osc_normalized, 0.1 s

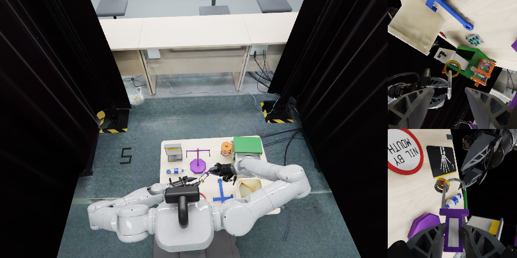R 333 -157 200, 16 81 -57, 24 53 81, 21. L 287 -67 178, 33 -92 -21, 79 39 -48, 41. Camera -155 -43 1414, 56 -1 -83, -5 -100 -2

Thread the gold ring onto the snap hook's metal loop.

[0.000, 0.000, 0.000, 0.000, 0.000, 0.000, 1.00, -0.014, 0.074, 0.026, 0.000, 0.000, 0.000, -0.07]
